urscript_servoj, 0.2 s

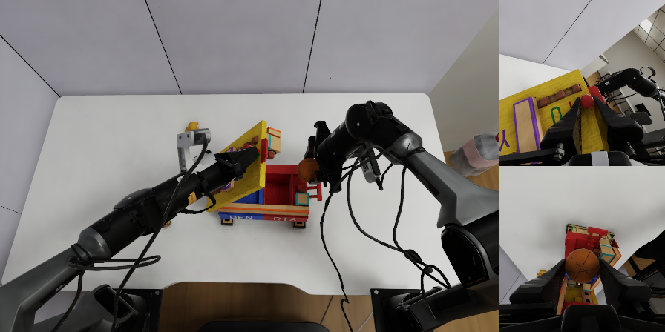R joints 22 99 -74 18 62 98, 306 -116 158, -1 31 -95, -99 -12 -2, 58. L joints -37 72 -39 50 -21 -98, 282 30 295, 58 -77 -26, -33 -51 80, 21. Camera 12 8 854, 40 3 -92, 0 -100 -4
servoj([0.3906, 1.7357, -1.2881, 0.3108, 1.0866, 1.7105]) # right
rq_move(106) # right
servoj([-0.6379, 1.2625, -0.6759, 0.8667, -0.3672, -1.7022]) # left
rq_move(200) # left

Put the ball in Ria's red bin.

servoj([0.4387, 1.7060, -1.2805, 0.3461, 1.1225, 1.8867]) # right
rq_move(211) # right
servoj([-0.6361, 1.2663, -0.6788, 0.9001, -0.3604, -1.7271]) # left
rq_move(255) # left
